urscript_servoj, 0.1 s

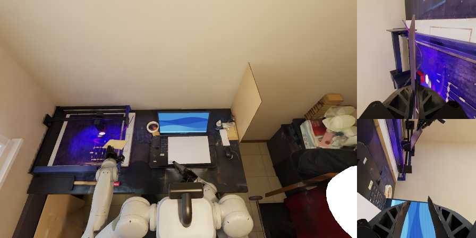R joints -125 -79 74 -119 -96 -27 -9, 323 42 166, 70 72 1, -1 0 100, 30. L joints 122 -46 -114 -117 48 12 -33, 442 442 170, 86 18 -47, -48 2 -88, 3. Camera -82 31 1292, 55 -2 -84, -2 -100 0
servoj([-2.1783, -1.3773, 1.2979, -2.0838, -1.6757, -0.4627, -0.1605]) # right
rq_move(161) # right
servoj([2.1366, -0.8039, -1.9854, -2.0481, 0.8316, 0.2095, -0.5707]) # left
rq_move(247) # left

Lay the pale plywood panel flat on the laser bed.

servoj([2.0357, -0.6947, -1.9806, -1.8464, 0.7895, 0.1602, -0.6441]) # left
rq_move(255) # left
